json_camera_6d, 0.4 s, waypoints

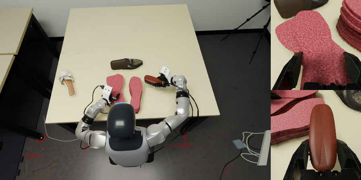R 134 -57 1012, -73 -4 68, 43 -80 42, 43. L -142 12 1064, 39 -50 78, 89 41 -19, 69. Camera 1031, -1 -46 -89
{"right": {"position": [0.134, -0.057, 1.012], "rotation": [-0.531, -0.596, -0.603, 0.427, -0.802, 0.417], "gripper": 0.043}, "left": {"position": [-0.142, 0.012, 1.064], "rotation": [0.222, -0.768, -0.601, 0.894, 0.406, -0.188], "gripper": 0.069}}

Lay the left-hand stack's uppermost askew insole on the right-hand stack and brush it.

{"right": {"position": [0.134, -0.057, 1.012], "rotation": [-0.530, -0.596, -0.603, 0.427, -0.802, 0.418], "gripper": 0.000}, "left": {"position": [-0.153, 0.016, 1.083], "rotation": [0.213, -0.763, -0.610, 0.903, 0.393, -0.176], "gripper": 0.070}}
